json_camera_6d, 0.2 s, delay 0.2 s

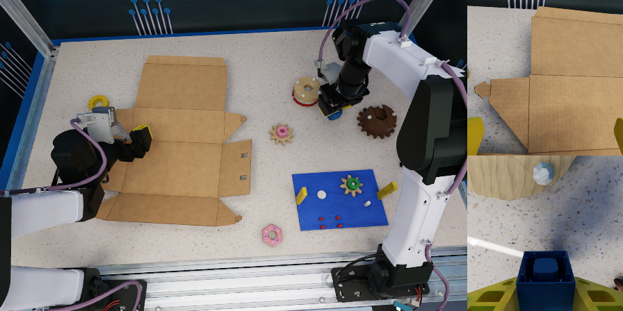R 268 -124 769, 1 41 91, 92 -36 15, 31. L -269 -69 714, 19 -67 72, 98 6 -19, 93. Camera 696, -1 -42 -91
{"right": {"position": [0.268, -0.124, 0.769], "rotation": [-0.385, -0.841, 0.381, 0.923, -0.356, 0.147], "gripper": 0.031}, "left": {"position": [-0.269, -0.069, 0.714], "rotation": [-0.085, -0.741, -0.666, 0.979, 0.063, -0.195], "gripper": 0.093}}

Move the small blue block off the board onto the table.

{"right": {"position": [0.272, -0.119, 0.780], "rotation": [-0.340, -0.849, 0.404, 0.940, -0.313, 0.134], "gripper": 0.027}, "left": {"position": [-0.269, -0.070, 0.714], "rotation": [-0.085, -0.741, -0.666, 0.979, 0.063, -0.195], "gripper": 0.093}}
